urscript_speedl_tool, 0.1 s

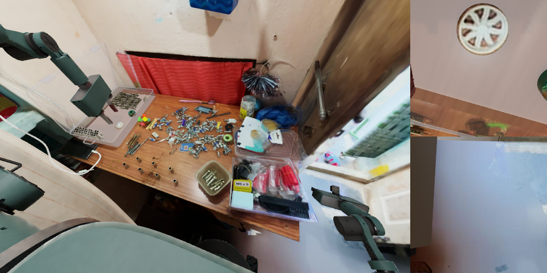R 515 775 184, 20 81 55, 94 -2 -33, 86. L -445 391 432, 0 100 0, -7 0 100, 65. Base. Head 20 55. Camera 467, -8 80 59, 100 10 0

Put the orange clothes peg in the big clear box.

speedl(in_tool([0.000, 0.000, 0.000, 0.00, 0.00, 0.00]), a=5) # right
rq_move(0) # right
speedl(in_tool([-0.062, 0.012, -0.062, -0.05, -0.06, 0.01]), a=5) # left
rq_move(23) # left
set_base([0.000, 0.000, 0.00])
set_head([0.00, 0.00])
